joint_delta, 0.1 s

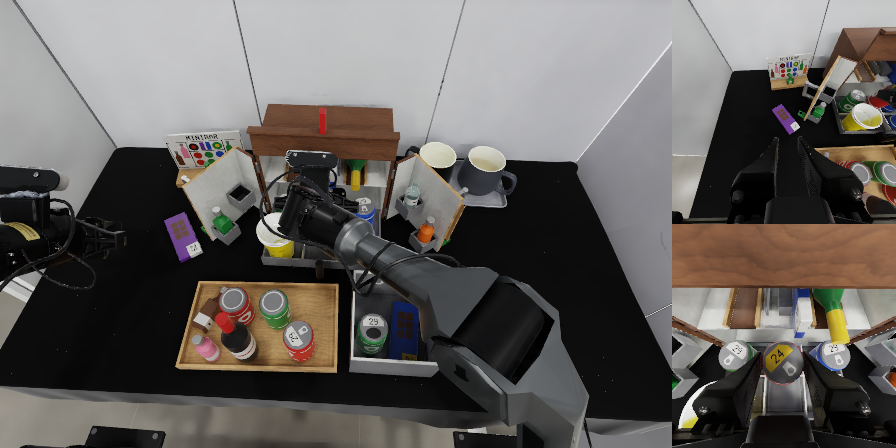R joints 47 120 -97 -43 51 71, 434 -12 123, 69 -3 -72, -4 -100 1, 50. L joints -4 57 -52 1 44 -2, 296 297 222, 68 -2 -73, -3 -100 0, 23. Camera 21 -49 638, 57 1 -82, 2 -100 0

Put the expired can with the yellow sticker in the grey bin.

R507477478522538473496 L500500500500500500501
